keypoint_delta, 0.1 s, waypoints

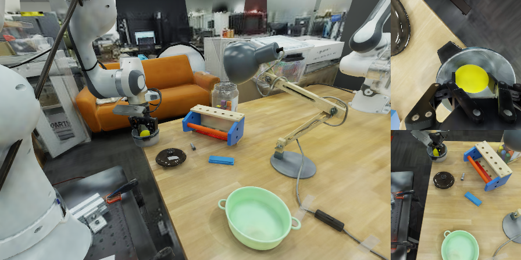R -254 424 723, 0 100 -1, -95 0 33, 61. Camera 455, -3 49 87, 100 5 0

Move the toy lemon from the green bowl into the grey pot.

R500500499462501516537501490
